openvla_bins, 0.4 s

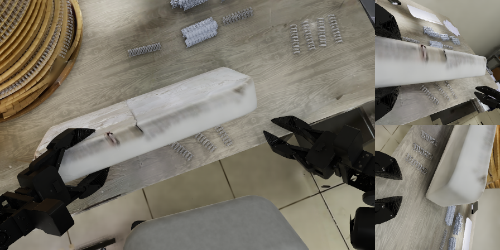R 192 7 844, -67 -40 63, 62 -77 17, 29. L -174 44 744, 57 -49 66, 31 87 38, 72. Camera 869, -4 -27 -96

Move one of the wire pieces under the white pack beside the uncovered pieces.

82 147 135 128 142 178 76 128 128 128 128 128 128 124
